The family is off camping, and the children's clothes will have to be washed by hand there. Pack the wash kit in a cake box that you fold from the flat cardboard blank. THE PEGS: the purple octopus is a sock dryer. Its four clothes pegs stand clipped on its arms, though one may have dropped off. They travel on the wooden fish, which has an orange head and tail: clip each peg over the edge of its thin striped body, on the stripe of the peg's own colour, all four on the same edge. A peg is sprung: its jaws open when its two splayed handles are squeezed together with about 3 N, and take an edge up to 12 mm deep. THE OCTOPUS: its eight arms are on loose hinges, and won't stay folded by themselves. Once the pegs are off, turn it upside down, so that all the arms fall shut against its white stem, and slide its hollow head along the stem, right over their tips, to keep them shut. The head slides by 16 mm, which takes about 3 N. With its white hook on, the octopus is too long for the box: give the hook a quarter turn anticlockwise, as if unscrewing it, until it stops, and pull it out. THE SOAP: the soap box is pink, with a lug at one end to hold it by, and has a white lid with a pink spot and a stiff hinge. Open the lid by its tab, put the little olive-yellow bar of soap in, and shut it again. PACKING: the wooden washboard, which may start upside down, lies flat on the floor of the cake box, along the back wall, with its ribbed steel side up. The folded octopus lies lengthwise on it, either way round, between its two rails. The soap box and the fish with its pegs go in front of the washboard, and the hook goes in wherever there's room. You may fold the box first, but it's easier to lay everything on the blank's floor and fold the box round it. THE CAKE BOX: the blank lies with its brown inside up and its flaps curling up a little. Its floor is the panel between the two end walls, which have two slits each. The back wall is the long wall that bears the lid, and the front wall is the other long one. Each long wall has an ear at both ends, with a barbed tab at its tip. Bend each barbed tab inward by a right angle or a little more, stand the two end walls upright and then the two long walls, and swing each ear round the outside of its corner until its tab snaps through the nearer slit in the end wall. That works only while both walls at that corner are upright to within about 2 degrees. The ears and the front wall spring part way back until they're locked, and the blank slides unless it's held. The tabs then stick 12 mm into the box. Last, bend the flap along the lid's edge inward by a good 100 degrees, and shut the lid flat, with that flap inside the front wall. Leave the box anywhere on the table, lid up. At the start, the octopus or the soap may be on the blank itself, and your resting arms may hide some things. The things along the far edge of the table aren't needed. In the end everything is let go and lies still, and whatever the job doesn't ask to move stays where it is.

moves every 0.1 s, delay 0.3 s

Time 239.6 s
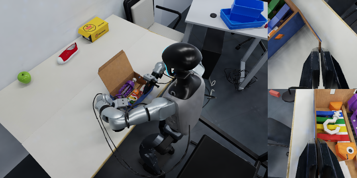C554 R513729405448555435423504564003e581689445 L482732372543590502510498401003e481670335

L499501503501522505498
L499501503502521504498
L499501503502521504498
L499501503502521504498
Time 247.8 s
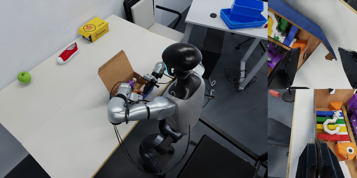C554 R513729405448555435423504564003e581689445 L489729381501600499491499400059e481664339

L498501501499517500488
L498501501499518500493
L498500501500518500490
L497499501500518500492
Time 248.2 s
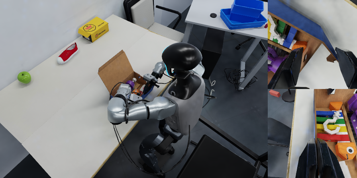C554 R513729405448555435423504564003e581689445 L488731381501600499483500401049e481665340

L498499502500519500489
L498499503500519500492
L498499503500518500489
L498499503500518500492
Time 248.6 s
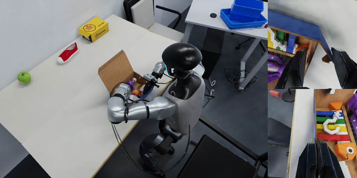C554 R513729405448555435423504564003e581689445 L488731382501600499462499407036e481665341

L499499503501515501489
L500498503501512501492e499504502
L501498503501506500489e499504501
L502498504500503500492
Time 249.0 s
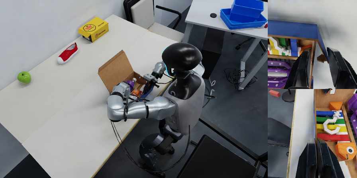C554 R513729405448555435423504564003e581689445 L487731382501600498443499418023e480665343

L501498503500501500491
L500498501500500500494
hold
L498498499
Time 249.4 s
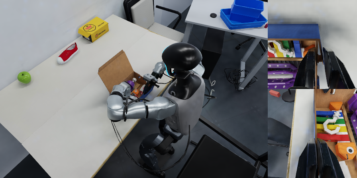C554 R513729405448555435423504564003e581689445 L488731384501600500437500423010e480666343

L498498499
L499498499
L499499499500499500506
L498499500
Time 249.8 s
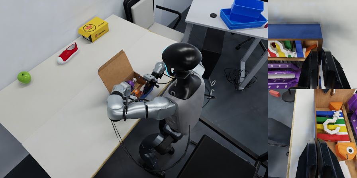C554 R513729405448555435423504564003e581689445 L488731384501600500436501423005e480666344

L498499500
L498499500
hold
L498499500
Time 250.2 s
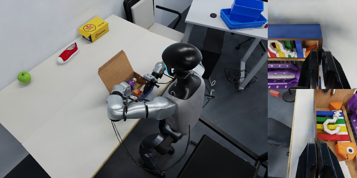C554 R513729405449555435423504564003e581689445 L488731384502600500437501423005e480666343

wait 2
R501502501
R501502501
R501502501
R501502501
R501502502
R501502502501501499520
R501502502501501499520
R498498501500501502514
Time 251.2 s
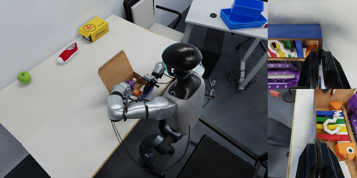C554 R513729405449555434423504564003e581689445 L488731384502600500437501423005e480666343

R498498501 L501501501
R497498501 L502501501
R498498501
R498498501
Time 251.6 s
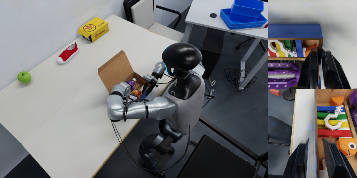C554 R514730405450557435424506564022e581688445 L488731384501600500437500423005e480666343

R498477505501499502500
R499456510502499502500
R499446524504494504500
R498447532503490506500 L502501500
R498459538505490506500 L502501500
R497464537505490506500
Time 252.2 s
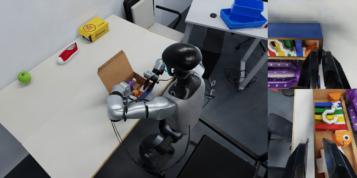C554 R516725410453562437424508565022e582684447 L487731384501600500437500422005e480666343

R498469535506490506500
R500473537508488506500
R502477538510486506500
R502480534511487506500
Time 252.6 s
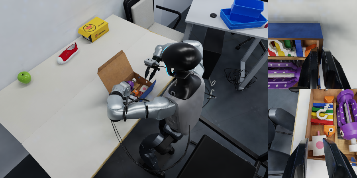C554 R519714422461565435418509557022e582676448 L487731384501600500437500422005e480666343

R505486532512485505500
R508490533514482504500
R510499529515480503500
R513506524516479502500
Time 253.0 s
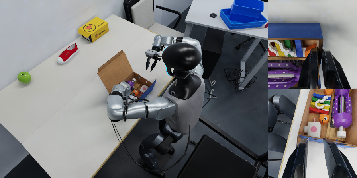C554 R522708435471571436412505546022e579673448 L488731384501600499437500422005e480666343

R516519510515479501500
R516525500513480501500
R510519496510485503500
R504514494508487504500
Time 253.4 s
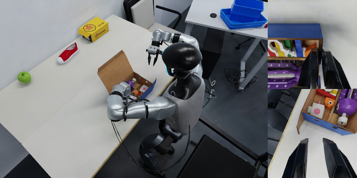C554 R527709444485581443404502528022e576670449 L488731384501600499437500422005e480666343

R501512493507489504500
R500511492506490504500e500494500
R499509493505491505500e500493500
R499507494504492505500
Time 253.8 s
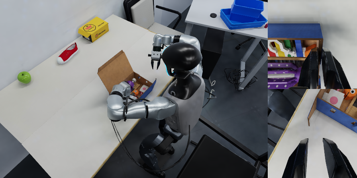C554 R532718443496586449401504516022e577670449 L488731384501600499437500422005e480666343

R499505494503492505500
R497503495503493505500
R497503495502493505500
R497503495502493505500
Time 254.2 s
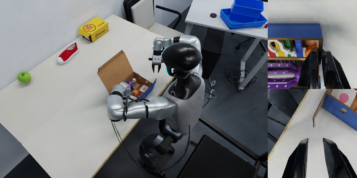C554 R534723441500589454401505510022e577669449 L488731384501600499437500422005e480666343

R496502495502493505500
R495499496501494505500
R494497497501495505500
R494496497500496505500
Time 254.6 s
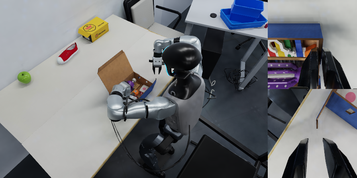C554 R535725440501590455400505508022e578670449 L488731384501600499437500422005e480666343

R494496497500496505500
R493495498500496505500
R493495498500496505500
R494495498500496505500
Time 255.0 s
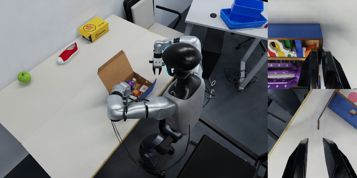C554 R536726440502590456400505506022e578670449 L488731384501600499437500422005e480666343

R495496499500497504500
R496497500
R498499500
hold
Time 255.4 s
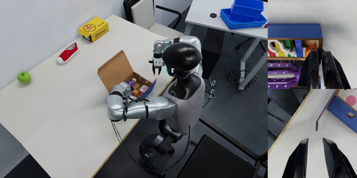C554 R535725439501590456400503504022e578670449 L488731384501600499437500422005e480666343

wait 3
R500510494500502499500
R500519488500503498500
R502518489499503498500
R503516492
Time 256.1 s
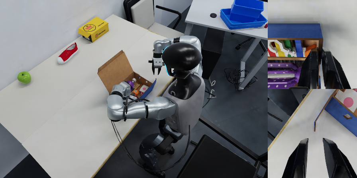C554 R534725439499590456400500502022e578670449 L488731384501600499437500422005e480666343

R503515493
R503513494
R503509496
R504506498500500498478
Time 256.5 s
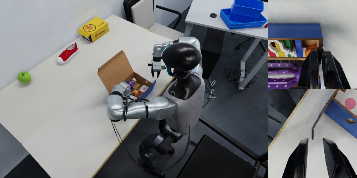C554 R533730436498590456400500505022e577671449 L488731384501600499437500422005e480666343

R504504498500500498478
R504503498500500498491
R503503498
R503503498
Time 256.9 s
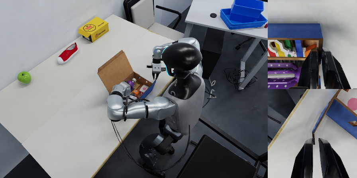C554 R533732435498590457400500505007e577672449 L488731384501600499437500422005e480666343

R503502498
R501502499501492499497
R500502500503484499497
R498502501504478500497
R498502500505478501497
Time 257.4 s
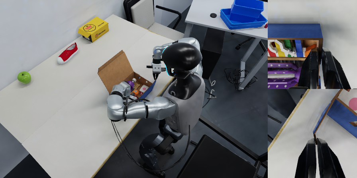C554 R533732435499590457400501504004e576672449 L488731384501600499437500422005e480666343

R497502501505478501497
R497502500505478501497
R497502501505477502498
R497502500504477503498
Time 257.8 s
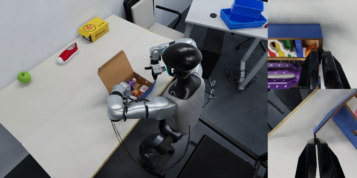C554 R533732435509592462402501480004e572673449 L488731384501600499437500422005e480666343

R497502500504477503498
R497502500503477502498
R497502500503477502498
R497502500503478503498e486495498
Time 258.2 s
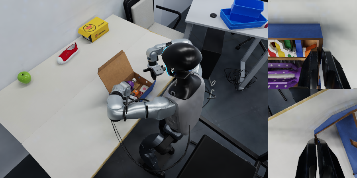C554 R532732435516594471412501453003e567674449 L488731384501600499437500422005e480666343

R497502499503478503498e488494498
R499502499502477503498
R499502499502477503499
R498502499502477503499
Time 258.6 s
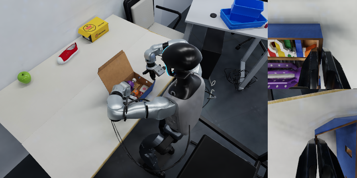C554 R531732435520596479426500433003e563674448 L488731384501600499437500422005e480666343

R497502499502478504499
R497501499501478504499
R496501499501478504499
R497501500501477503499
